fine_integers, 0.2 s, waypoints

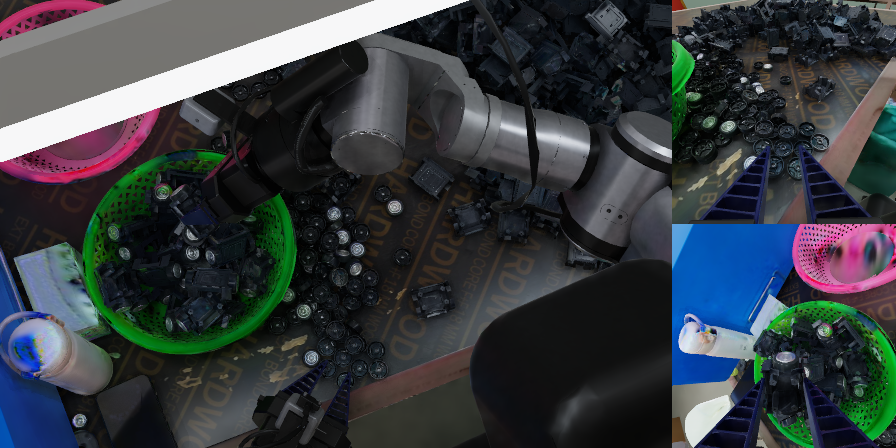R 442 161 221, 20 69 -69, 54 -67 -51, 40. L 230 86 42, 58 -74 -35, -79 -61 0, 31. Camera 100 142 1211, 25 -11 -96, -41 -91 0
44188,16113,22058,-23239,-5931,-5134,3973,22968,8618,4150,20048,-9842,13986,3071

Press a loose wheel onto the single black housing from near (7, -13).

44754,18412,21223,-23323,-7178,-5771,1456,22976,8635,4148,20049,-9845,13990,2980
